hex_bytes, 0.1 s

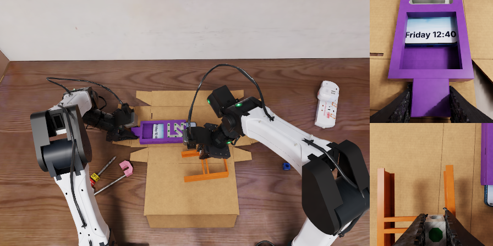R 45 719 304, -46 88 -9, -11 4 99, 18. L -186 800 418, 72 70 2, 3 -1 -100, 34. Camera 818, -1 87 50, 100 1 0

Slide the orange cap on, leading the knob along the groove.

7C28607E47DF80480EFFF800800800800800800FFF
